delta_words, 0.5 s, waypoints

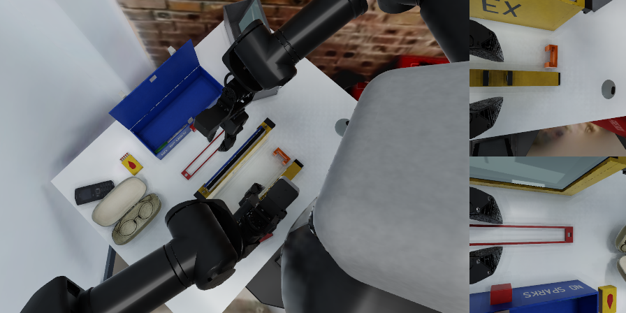R -57 842 202, -31 89 -32, -73 0 69, 33. L 95 770 43, 35 86 37, 72 0 -69, 51. Camera 854, 0 98 19, 100 0 0

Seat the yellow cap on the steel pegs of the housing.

R left 1 up 2 near 1 tipaway 0 close 10 L near 1 open 2
